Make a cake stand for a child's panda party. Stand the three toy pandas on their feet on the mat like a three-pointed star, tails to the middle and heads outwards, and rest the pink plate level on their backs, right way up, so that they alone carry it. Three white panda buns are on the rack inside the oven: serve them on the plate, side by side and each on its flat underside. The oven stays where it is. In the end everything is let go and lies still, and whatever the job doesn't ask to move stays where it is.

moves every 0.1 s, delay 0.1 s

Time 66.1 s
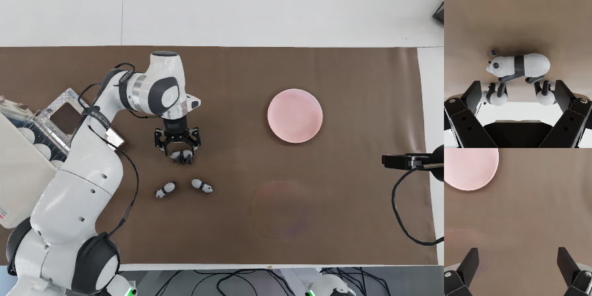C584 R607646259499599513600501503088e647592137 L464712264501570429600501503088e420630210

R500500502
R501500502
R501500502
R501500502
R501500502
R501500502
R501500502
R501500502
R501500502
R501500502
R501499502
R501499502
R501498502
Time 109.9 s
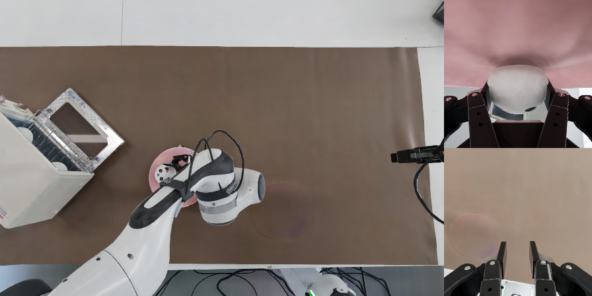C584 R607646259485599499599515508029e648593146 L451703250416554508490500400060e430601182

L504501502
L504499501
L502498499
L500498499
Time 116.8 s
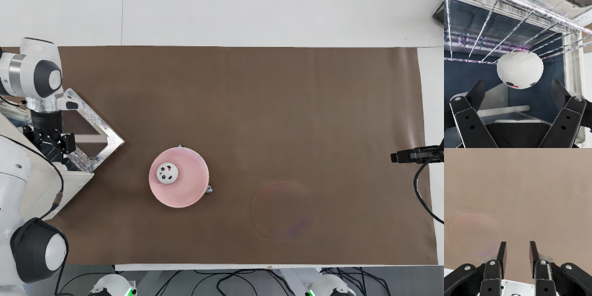C584 R607646259485599499599515508029e648593146 L366692257484546413598497480082e393624210

L501506490501497503500
L501504486502498502500
L500506482502498502500
L499508478502498502500
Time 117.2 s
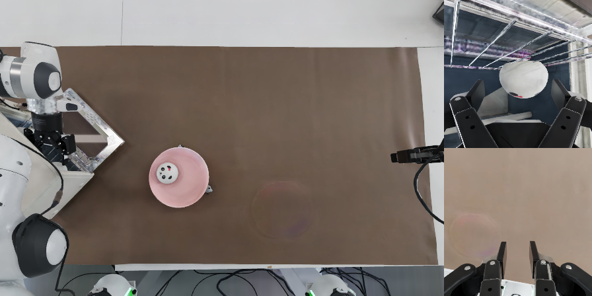C584 R607646259485599499599515508029e648593146 L366694256485546412598498481082e392625210

L499508476502498502500
L499507477502498502500
L499506478502498502500
L499504482502498502500
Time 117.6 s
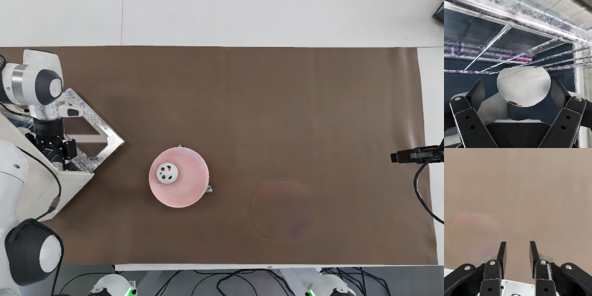C584 R607646259485599499599515508029e648593146 L365696252484545412598498481082e392621209

L500504485502498502500
L500503488502498502500
L500503490503498502500
L500502491503498502500
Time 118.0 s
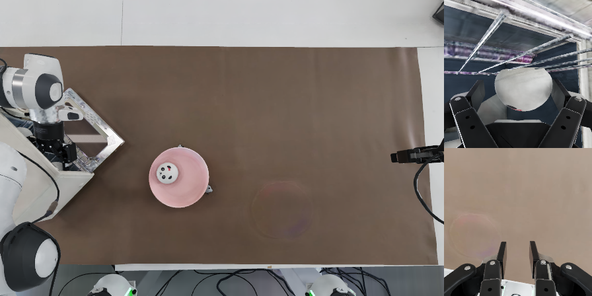C584 R607646259485599499599515508029e648593146 L365696250484545412598498481082e392619208

L500502492503498502500
L500501492503498502500
L500502492503498502500
L501501492
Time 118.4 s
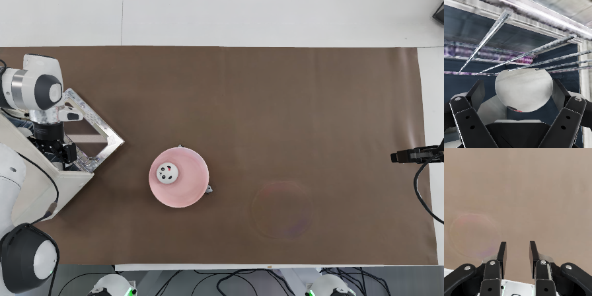C584 R607646259485599499599515508029e648593146 L365696250484547413598499482082e392618207

L501501492
L502502493
L502503496
L502504498
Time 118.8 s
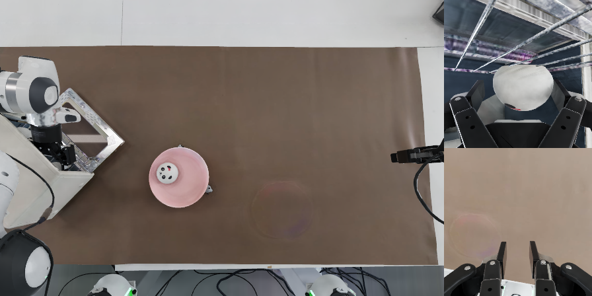C584 R607646259485599499599515508029e648593146 L365696248485548413599500483082e392615205

L501503501
L500501502
L499500503
L499500502
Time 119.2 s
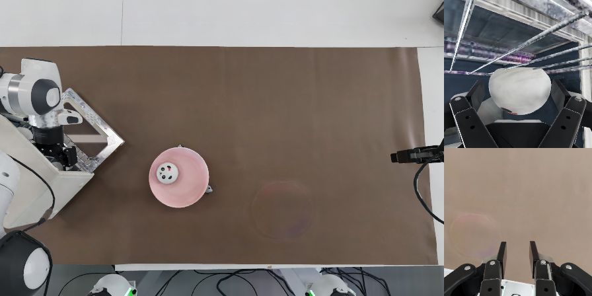C584 R607646259485599499599515508029e648593146 L365696248485547413599500483082e392615205

L499500502
L499500503
L499500502
L499500503
L499500503
L499500502
L499500502
L499501501
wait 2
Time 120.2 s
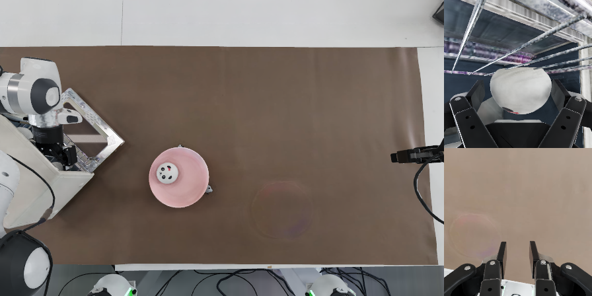C584 R607646259485599499599515508029e648593146 L365697248485548413599500483082e392615205

L499499500499500500460
L499498500499500500460
L499498500499500500460
L499499500500500500460
